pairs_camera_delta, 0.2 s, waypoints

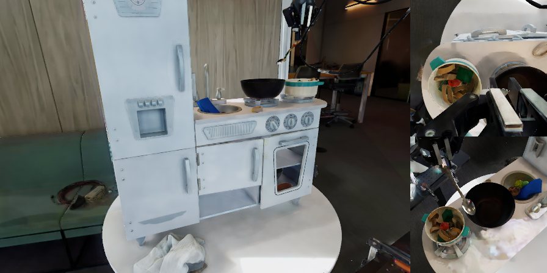R 321 -336 767, 4 95 30, -96 12 -25, 20. Camera 176, -4 -95 -32

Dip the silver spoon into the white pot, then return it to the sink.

position x=-82 y=+18 z=-28 rotation rx=+4.0 ry=-0.6 rz=+1.4 grip=-20
